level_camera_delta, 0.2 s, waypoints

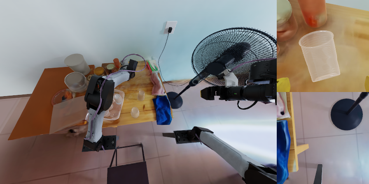R 406 363 189, -2 89 45, 100 -1 6, 94. L -106 553 507, -38 58 72, 89 1 46, 73. Camera 638, 3 89 46, 100 -3 0

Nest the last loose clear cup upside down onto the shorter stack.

R501500500500500500501 L476553533499500500501
